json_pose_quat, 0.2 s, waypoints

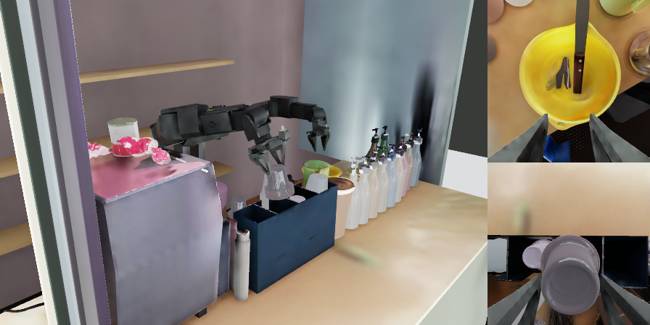R 769 -251 356, 44 11 -89, 2 -99 -11, 61. L 417 477 169, 28 -15 -95, -50 -87 -1, 44. Base. Camera 1588 -1186 829, -67 66 -34, 70 72 0
{"right": {"position": [0.769, -0.251, 0.356], "rotation": [0.056, -0.973, 0.000, -0.226], "gripper": 0.061}, "left": {"position": [0.417, 0.477, 0.169], "rotation": [0.038, 0.953, -0.256, 0.155], "gripper": 0.044}, "base": [0.000, 0.000, 0.000]}

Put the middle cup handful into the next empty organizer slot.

{"right": {"position": [0.770, -0.251, 0.356], "gripper": 0.057}, "left": {"position": [0.418, 0.477, 0.169]}}
